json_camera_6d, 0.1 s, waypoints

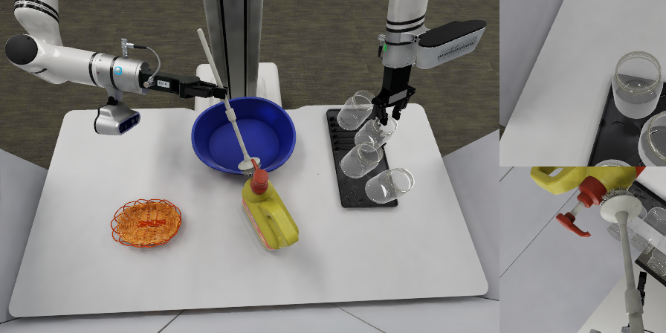R -54 -138 428, 99 16 5, 3 -47 88, 16. L 337 -120 556, 29 66 69, -92 40 0, 25. Camera 650, 2 -36 -93
{"right": {"position": [-0.054, -0.138, 0.428], "rotation": [-0.165, 0.870, 0.464, 0.028, -0.466, 0.884], "gripper": 0.016}, "left": {"position": [0.337, -0.120, 0.556], "rotation": [0.273, 0.633, -0.725, -0.917, 0.399, 0.002], "gripper": 0.025}}

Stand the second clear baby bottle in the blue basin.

{"right": {"position": [-0.054, -0.138, 0.427], "rotation": [-0.166, 0.871, 0.463, 0.027, -0.465, 0.885], "gripper": 0.000}, "left": {"position": [0.374, -0.166, 0.585], "rotation": [0.346, 0.644, -0.682, -0.871, 0.491, 0.021], "gripper": 0.027}}
